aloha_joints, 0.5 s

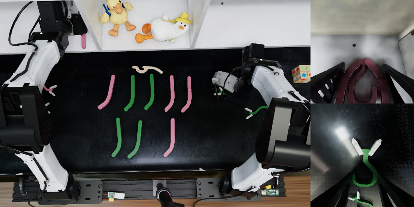R joints -8 107 61 -45 0 -71, 303 -298 16, -2 0 -100, 88 -47 -2, 46. L joints 1 118 85 -9 0 0, 564 250 112, 74 0 -67, 0 -100 0, 72. Camera 67 -9 891, 24 -2 -97, -2 -100 1
[0.009, 2.067, 1.489, -0.154, 0.004, 0.004, 0.79, -0.147, 1.860, 1.070, -0.793, 0.001, -1.245, 0.50]

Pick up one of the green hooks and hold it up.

[0.009, 2.067, 1.490, -0.154, 0.004, 0.004, 0.72, -0.145, 1.842, 1.071, -0.803, -0.004, -1.236, 0.73]
